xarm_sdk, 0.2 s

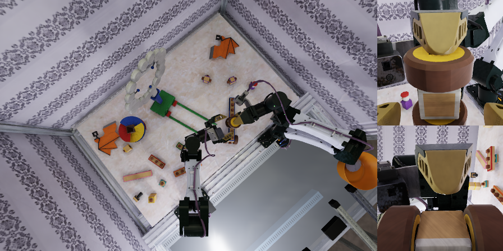R 207 -101 247, 26 97 -4, 6 -6 -100, 76. L 215 -75 242, -28 -96 5, -96 28 -9, 65. Camera 259 98 950, 9 -6 -99, -65 -76 -1
right.set_servo_cartesian([207.4, -100.8, 247.3, -92.6, -4.2, -14.6])
right.set_gripper_position(670)
left.set_servo_cartesian([214.7, -75.0, 242.3, -63.0, -84.1, 136.5])
left.set_gripper_position(576)

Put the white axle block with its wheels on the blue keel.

right.set_gripper_position(309)
left.set_servo_cartesian([213.7, -84.9, 246.4, -51.0, -84.8, 125.3])
left.set_gripper_position(582)
